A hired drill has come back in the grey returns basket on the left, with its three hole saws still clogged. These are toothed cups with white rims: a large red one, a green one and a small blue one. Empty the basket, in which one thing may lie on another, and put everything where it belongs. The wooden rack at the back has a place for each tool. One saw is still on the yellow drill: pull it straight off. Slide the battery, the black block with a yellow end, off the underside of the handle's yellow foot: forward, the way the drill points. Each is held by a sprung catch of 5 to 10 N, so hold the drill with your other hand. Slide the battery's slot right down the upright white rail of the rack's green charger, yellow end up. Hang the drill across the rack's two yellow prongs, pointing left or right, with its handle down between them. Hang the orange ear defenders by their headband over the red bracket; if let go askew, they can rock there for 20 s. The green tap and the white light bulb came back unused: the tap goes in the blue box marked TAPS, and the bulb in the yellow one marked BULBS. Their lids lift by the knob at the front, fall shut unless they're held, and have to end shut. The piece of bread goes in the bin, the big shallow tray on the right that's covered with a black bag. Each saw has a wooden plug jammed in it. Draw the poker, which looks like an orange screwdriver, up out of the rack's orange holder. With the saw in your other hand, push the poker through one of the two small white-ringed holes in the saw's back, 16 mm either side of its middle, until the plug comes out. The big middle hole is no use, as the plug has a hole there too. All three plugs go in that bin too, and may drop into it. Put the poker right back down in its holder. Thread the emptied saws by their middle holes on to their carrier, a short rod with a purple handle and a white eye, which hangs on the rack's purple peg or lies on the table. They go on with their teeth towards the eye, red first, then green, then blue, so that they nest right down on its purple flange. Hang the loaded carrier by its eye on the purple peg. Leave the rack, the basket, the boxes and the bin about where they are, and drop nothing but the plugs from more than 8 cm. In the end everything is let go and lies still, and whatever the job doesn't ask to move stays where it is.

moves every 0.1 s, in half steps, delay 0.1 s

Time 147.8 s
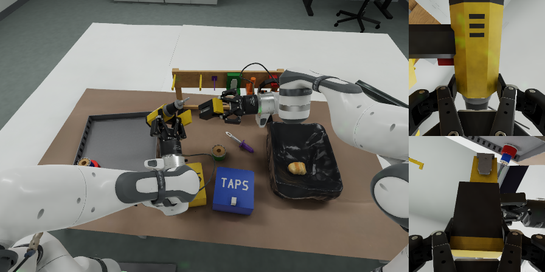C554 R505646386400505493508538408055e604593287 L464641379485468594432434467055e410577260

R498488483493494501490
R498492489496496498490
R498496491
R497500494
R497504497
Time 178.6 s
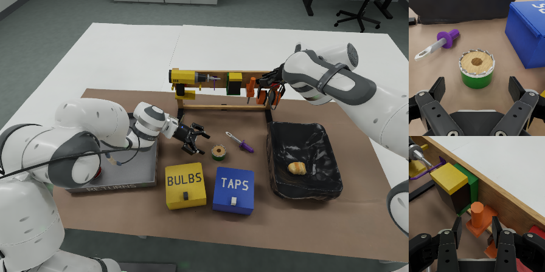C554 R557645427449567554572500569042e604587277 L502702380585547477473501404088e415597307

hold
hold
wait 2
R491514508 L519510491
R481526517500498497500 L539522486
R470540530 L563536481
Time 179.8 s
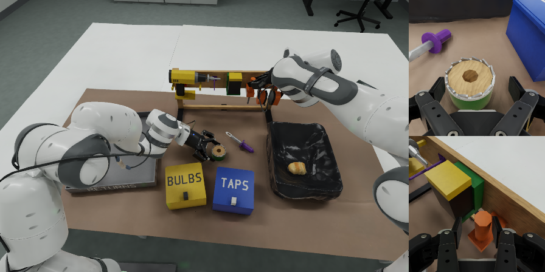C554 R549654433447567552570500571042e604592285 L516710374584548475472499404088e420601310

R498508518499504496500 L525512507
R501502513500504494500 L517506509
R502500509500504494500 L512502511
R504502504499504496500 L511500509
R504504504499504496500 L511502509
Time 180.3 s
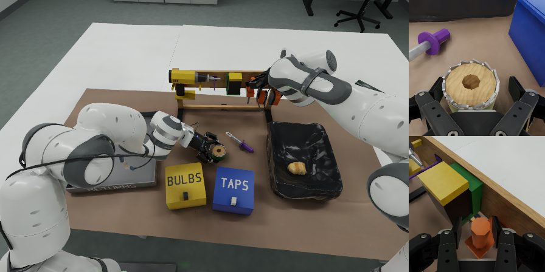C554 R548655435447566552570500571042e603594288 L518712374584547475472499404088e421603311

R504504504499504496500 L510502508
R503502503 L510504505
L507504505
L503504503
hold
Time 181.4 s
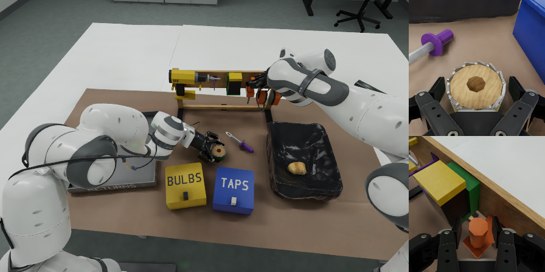C554 R549655435449568553572499570042e603594288 L519712375585547477473500404088e422603311

R500502500500500500460 L499498499500500500460
R500500500500500500460 L499498499500500500460
R500500500500500500472 L499498499500500500460
R500500500500500500480 L499498499500500500460
R500500500500500500480 L499498499500500500460
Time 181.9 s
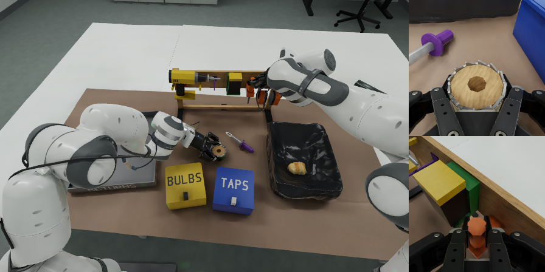C554 R549655435449568553572499570021e603594288 L520712375585547477473500404066e422603311

R500500500500500500480 L499498499500500500460
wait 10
R500486500 L499480499
R500474500 L499460499
R500454500 L500420497
R500438497 L499384496
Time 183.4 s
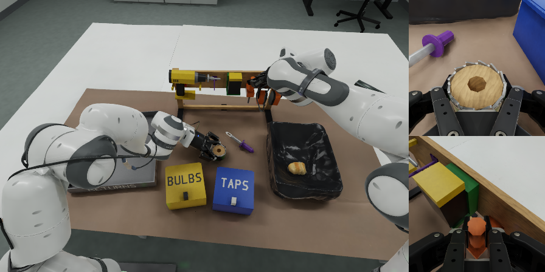C554 R549653436449568553572499569021e603594287 L520710376585547477473502404066e422602309

R499414496 L512364492486494499490
R502394493 L523360487473486503490
R502382490 L552376480449474503490
R503380489 L581390476431464501490
R503400465 L605404476416458500490
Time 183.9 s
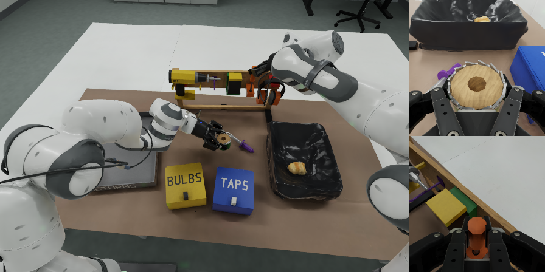C554 R548637437449567554572499569021e602592285 L527685376589541479484484403066e421595302

R502422442 L614414480409456498490
R506448405494498497490 L618422491407458498490
R512464373494496497490 L619424498405458496490
R540454353489494497490 L620432502402462496490
R568438345485490495490 L621442506401466495490
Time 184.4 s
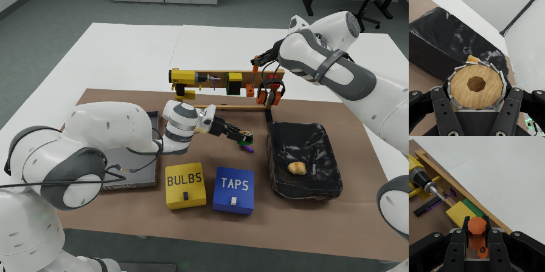C554 R548624427449567553572499570021e602586276 L548670371595527483506432427066e425595300

R592418342486484496490 L624454509400470493490
R603404345487480498490 L628464514398472492490
R604410347493478504490 L629474515396476492490
R601418350497478511490 L632478515394480490490
R600438348505478517490 L632484518394484487490
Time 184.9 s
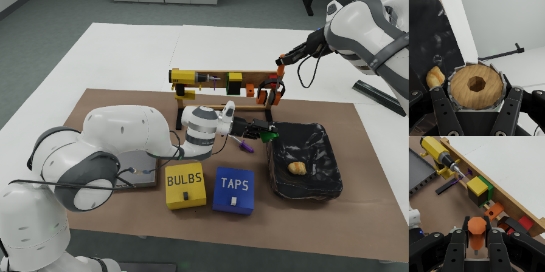C554 R568607404446573542565505576021e602579257 L570662368598513487511402483066e433600302

R599456347510478523490 L632488521394486487490
R597482342523480528490 L631494522394488487490
R596502341531482531490 L631496522393492486490
R593530341542486535490 L626498524396494486490
R588548340551490535490 L623500526397496485490
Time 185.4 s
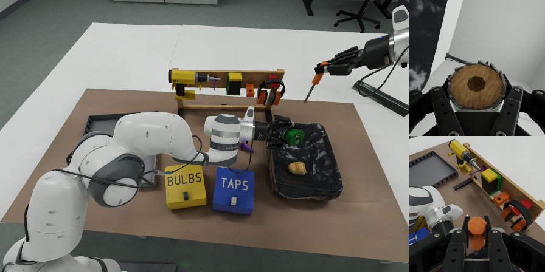C554 R590603381431559542556506583021e601576239 L592661366599499488505412547066e443613307

R582568343559494533490 L605500532413498487490
R576578348563498532490 L587500534426498489490
R567582356569504529490 L556496538451496490490
R561582364574506528490 L532490538469496493490
R547566385567508523490 L514486536482494495490
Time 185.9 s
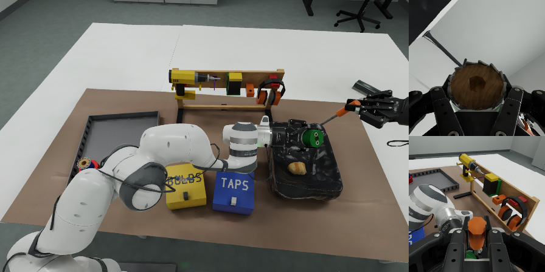C554 R610621358423531556555487583021e599577222 L606664365599491489502436577066e452627310

R535546404560508519490 L505484536486496496490
R513512440545506514490 L503484530490496498490
R498484464532506509490 L503486527490496498490
R487468482522504507490 L503492521493496498490
R485462486520504504490 L502498514
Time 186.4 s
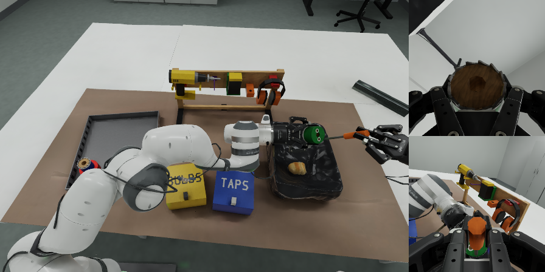C554 R617631348423515562558476578021e600578217 L607662368599489492500440580066e453630310

R485464486518502505490 L500502508
R485464486518502505490 L498504504
R488474487515502505490
R492484488510504502490
R498492491504502502490 L499498496
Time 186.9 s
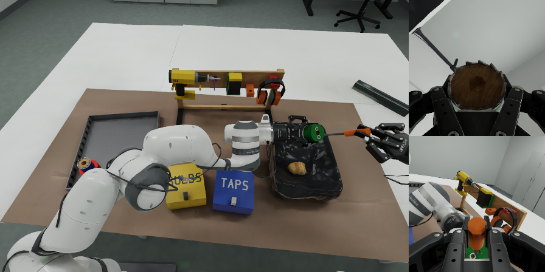C554 R615627347423509563559471576021e599579214 L607662370599488493499441581066e454631310

R499498496 L497498494
L499498496
R501502504 L499500496
R503502506
R503502506
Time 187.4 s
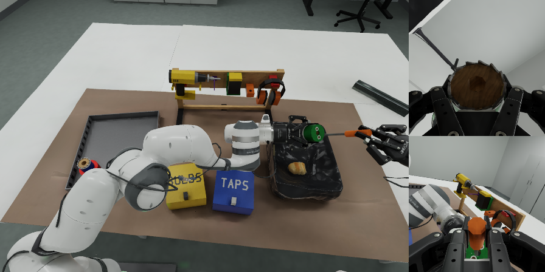C554 R614626346423508564559471575021e597579213 L607662370599488492499441580066e454631311

R503502506
R503502506
R504502504
R504502504
R504502504
R504502504
R504500504
R504498504
R504498504
R503496503
hold
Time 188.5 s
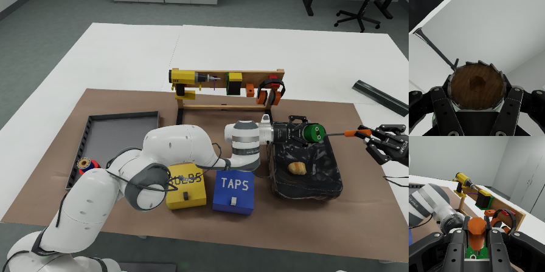C554 R615627346424509564559471575021e598579213 L607662370599488492499441580066e454631311

hold
hold
hold
hold
hold
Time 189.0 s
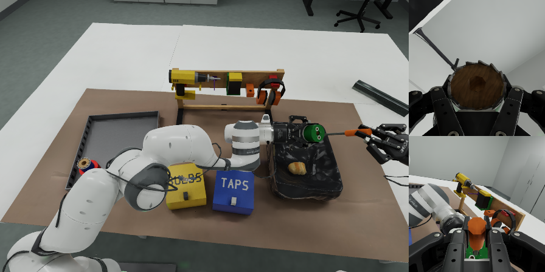C554 R615626346423509564559471575021e598579214 L607662369599489492500441580066e454631310

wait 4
R497498503501500501490
R493496507
R489494512504502502490
R485492516506500503490
R484498518
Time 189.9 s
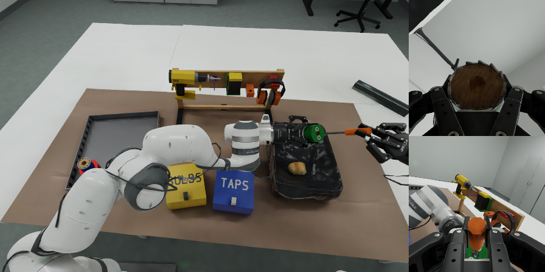C554 R614625347423507564560471575021e598579214 L607662369599489492500441580066e453631310

R483506520
R485512519
R486518521
R488520519
R489520521
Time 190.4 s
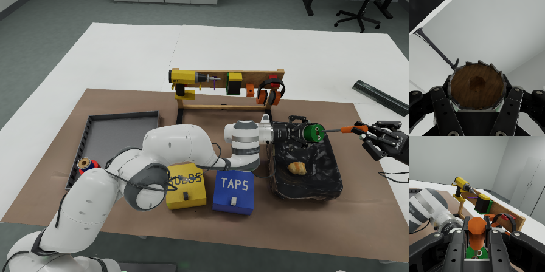C554 R612626349423505564560473575021e598578216 L607662369599489492500441580066e453631310

R490520519504502496490
R492518518504502496490
R493518517504502496490
R493518517504502496490
R493518517504502496490
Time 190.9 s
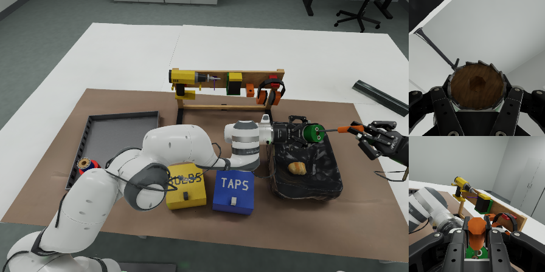C554 R612628351423504563560473575021e599578218 L607662369599489492500441580066e453631310

R495518515503502494490
R494516514503502494490
R494514514505502493490
R495512512505502493490
R495512512505502493490
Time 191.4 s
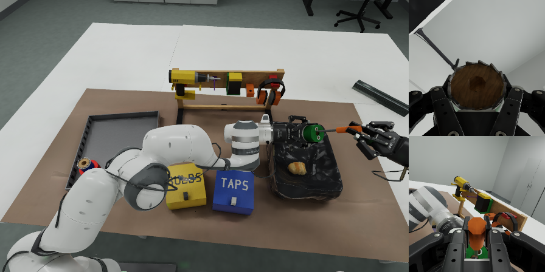C554 R611629351423504563560473575021e600577219 L607662370599489492500441580066e453631311

R495512512503502494490
R495512512503502494490
R495512510 L501496499
R497510508 L502494496
R500508506 L505492493
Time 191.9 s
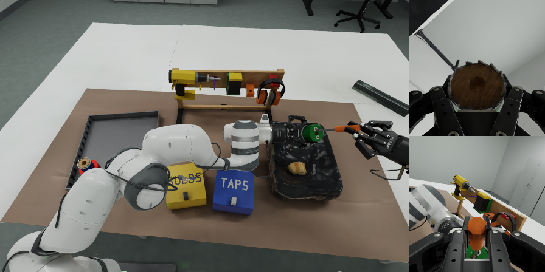C554 R611629353423505564560470575021e600577219 L606663370599489492500440580066e453631311

R501508504 L506492492
R501508501 L506492492
R501508501 L506492492
R503504500 L506492492
R503502497 L506492492
R503496494 L506492492
R503492492 L505492493
R502488487 L505492493
R501486486501500499490 L503494494
